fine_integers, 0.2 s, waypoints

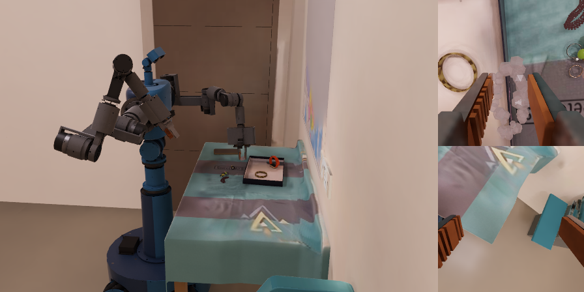R 217 -487 382, 57 0 -82, 48 -81 33, 68. L 450 34 100, 9 -18 -98, -98 14 -11, 23. Camera 517 -1776 818, -10 93 -34, 99 10 0
21674,-48710,38229,27017,8685,8399,6800,44964,3375,10007,20041,-23388,2970,2290

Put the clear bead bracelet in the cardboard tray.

21661,-48687,38225,27016,8694,8398,6800,51076,7249,4403,20153,-23462,3871,1979
